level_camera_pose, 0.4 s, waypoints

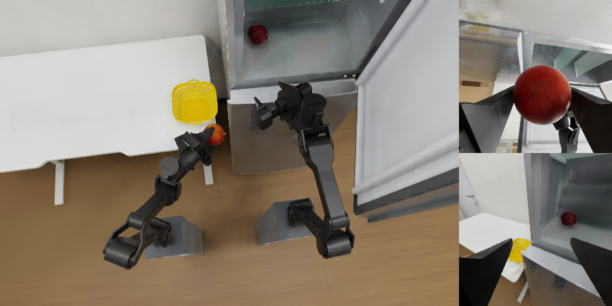R 119 774 454, -54 27 80, 83 -1 56, 86. L -51 897 367, 69 -9 71, -17 -98 4, 66. Camera 1224, 0 95 32, 100 0 0
R530694364446527580583499556086 L487724342569491571483402504066

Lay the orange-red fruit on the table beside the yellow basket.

R539686371455529584588501547086 L487724342569491571483402504062
